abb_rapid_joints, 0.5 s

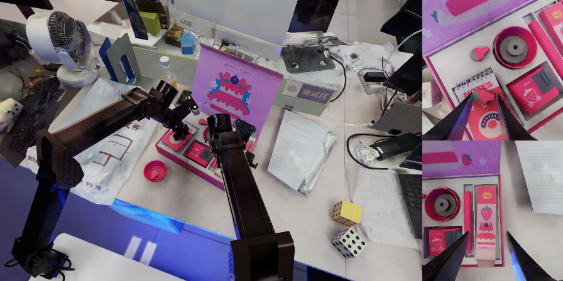R joints 27 119 103 -51 19 39, 463 -130 117, 45 -13 -88, -27 -96 0, 59. L joints -20 137 126 -50 12 23, 530 77 82, 33 -34 -88, -71 -70 0, 37. Camera 119 -162 756, 50 16 -85, 31 -95 0
T_ROB_R: MoveAbsJ [26.6,119.0,103.2,-50.9,19.0,39.5], vmax, fine, tool0;
T_ROB_R: g_MoveTo 58.7;
T_ROB_L: MoveAbsJ [-19.6,137.4,125.9,-50.1,11.7,23.0], vmax, fine, tool0;
T_ROB_L: g_MoveTo 37.4;

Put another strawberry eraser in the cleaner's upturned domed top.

T_ROB_R: g_MoveTo 58.2;
T_ROB_L: MoveAbsJ [-19.9,121.2,104.7,-45.1,11.4,22.7], vmax, fine, tool0;
T_ROB_L: g_MoveTo 29.0;
